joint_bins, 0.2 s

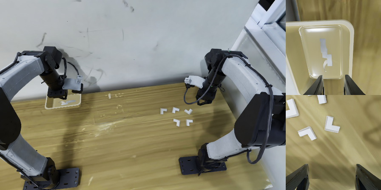R joints -7 89 73 -75 0 -64, 260 -341 139, -2 0 -100, 84 -54 -2, 56. L joints -4 101 80 -64 -2 82, 339 289 108, 7 2 -100, -100 -6 -7, 25. Camera -79 3 729, 54 -11 -84, -10 -99 6

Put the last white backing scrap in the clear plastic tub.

128 128 128 128 128 128 145 129 131 147 104 130 129 66
